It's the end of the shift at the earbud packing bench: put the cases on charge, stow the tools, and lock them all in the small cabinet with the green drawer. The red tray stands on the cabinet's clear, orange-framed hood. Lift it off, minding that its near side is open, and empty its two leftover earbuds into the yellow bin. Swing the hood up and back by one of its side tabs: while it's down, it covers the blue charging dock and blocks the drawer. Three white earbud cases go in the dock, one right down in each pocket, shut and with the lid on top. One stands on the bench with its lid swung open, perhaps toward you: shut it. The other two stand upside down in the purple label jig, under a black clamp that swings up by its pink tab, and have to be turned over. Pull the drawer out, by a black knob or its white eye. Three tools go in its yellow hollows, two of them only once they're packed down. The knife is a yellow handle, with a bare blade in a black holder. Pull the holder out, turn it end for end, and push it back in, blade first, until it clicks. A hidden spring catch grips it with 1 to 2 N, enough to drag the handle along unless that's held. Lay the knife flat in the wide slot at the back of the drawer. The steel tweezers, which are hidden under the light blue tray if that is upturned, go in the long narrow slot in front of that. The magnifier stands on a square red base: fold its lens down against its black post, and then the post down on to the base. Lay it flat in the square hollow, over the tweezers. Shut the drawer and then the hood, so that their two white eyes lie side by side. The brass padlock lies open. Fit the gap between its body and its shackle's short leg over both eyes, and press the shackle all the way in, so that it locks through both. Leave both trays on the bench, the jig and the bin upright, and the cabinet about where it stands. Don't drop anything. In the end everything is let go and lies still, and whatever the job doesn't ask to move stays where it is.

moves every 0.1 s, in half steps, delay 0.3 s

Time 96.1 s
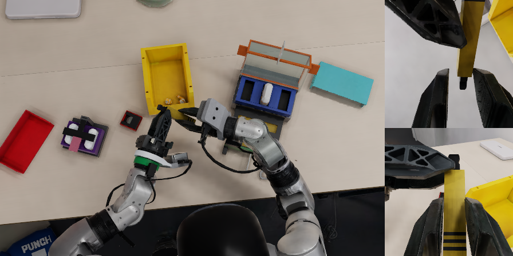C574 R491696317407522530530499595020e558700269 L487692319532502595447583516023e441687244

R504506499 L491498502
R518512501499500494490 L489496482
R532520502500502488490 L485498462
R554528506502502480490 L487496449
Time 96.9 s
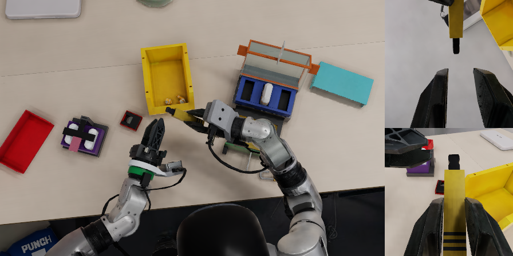C574 R500701318410533530530496595020e563698268 L482693312528503596446583513023e438686238

R559526511504506480490 L502502498474502422500
R559524511504504480490 L502502498473502415500
R565528512505504476490 L504500499471504405500
R561528514504506478490 L504500499475504418500
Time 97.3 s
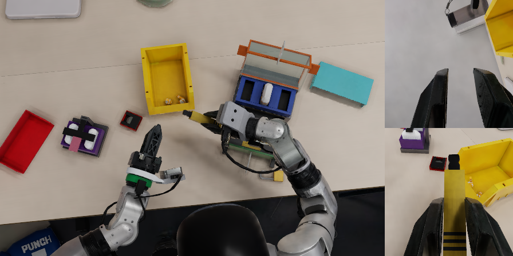C574 R509706318415543530530493595020e570696267 L482692310528501596475597506023e438686234

R562528514504506478490 L504494499476502414500e521536474
R571532514505506476490 L505494497473504405500e532546470
R564526514506506479490 L502494498477502418500
R564526514506506479490 L504492499477504416500
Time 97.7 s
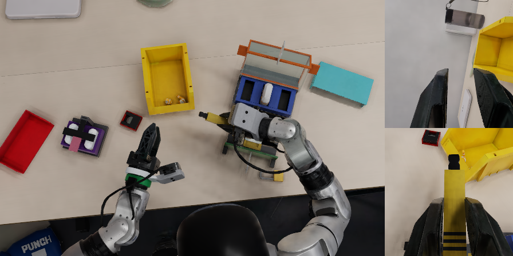C574 R518711318420552530529489595020e575693265 L481692310528501596524597492023e441691231

R566526515505504476490 L504498499476504414500
R566526517505506476490 L507500495477506418500
R555522513504504480490 L505500497478506424500
R547522509503504484490 L507500497479504427500
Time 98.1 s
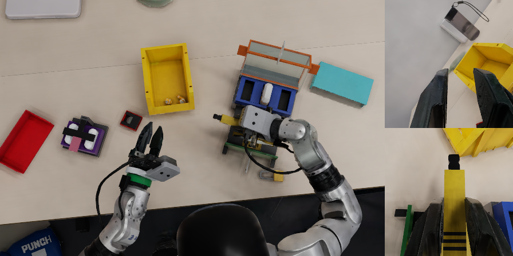C574 R529716319428562533529483594020e579691263 L481691310527501596570568480023e446698227

R545518509503504484490 L509500498480504433500
R539516508503504486490 L507504495482504446500
R529512508502504490490 L509504496487506463500
R527510507502504492490 L509502494487506461500
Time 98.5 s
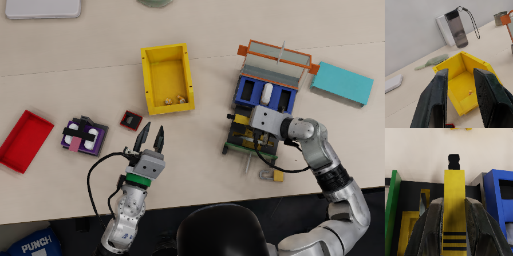C574 R536719320434567534528480594020e581689262 L481690311527499596592530474023e452702225

R527510507502504492490 L511500494486506455500
R529510506502502490490 L511500494485506448500
R529510506502502490490 L513500494486506446500
R529510506502504490490 L511502494484504446500
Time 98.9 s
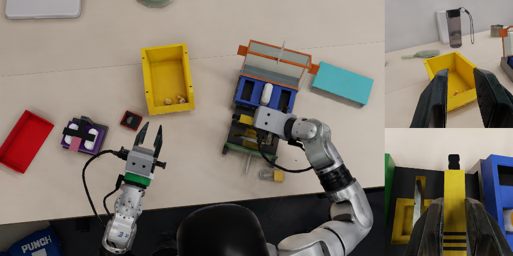C574 R539721321437570535527478594020e582688261 L481691311527500596596501473023e457705225

R523508506502504492490 L511504496487504463500
R519504506503504494490 L511504496494504480500
R515502505503504494490 L513502496497506493500
R513500507503502494490 L513500496499506496500
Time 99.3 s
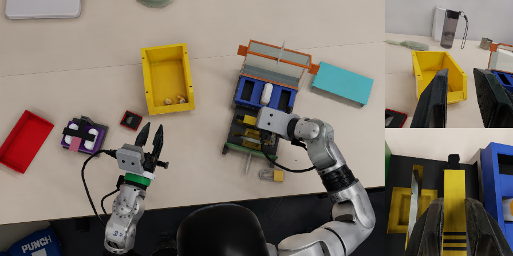C574 R541722321439571534527478594020e583688261 L481690311527500596593475474023e460707225

R513498509503502494490 L513500494499506496500
R513500507 L513500494499504496500
R511500504e496506497 L513500496
R507500503 L511498498
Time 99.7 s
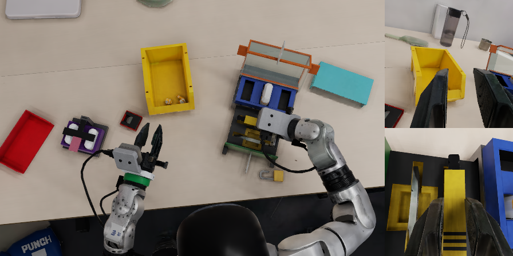C574 R542722321440572535527477594020e583688261 L481691311527501596593474474023e461707225

R506498503 L504500499
hold
hold
hold
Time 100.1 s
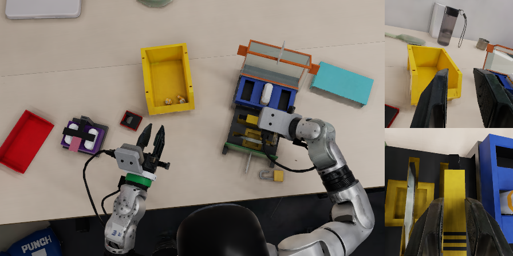C574 R543723321441573536527476593020e582688261 L482691310529501596592472473023e461707225

hold
hold
R498506500 L494508487488504508538
R498512500 L488516475477508516538
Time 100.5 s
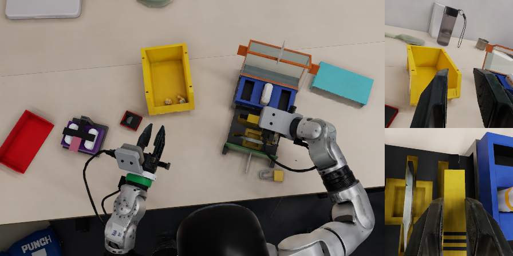C574 R543722321441573536527476593020e582688261 L482691310529501596592472473023e460707225

R500514500 L481520474467510522524
R500516500 L477522479465508524506
R498516498 L474524489463508523500
R498516498 L469528494463508523500
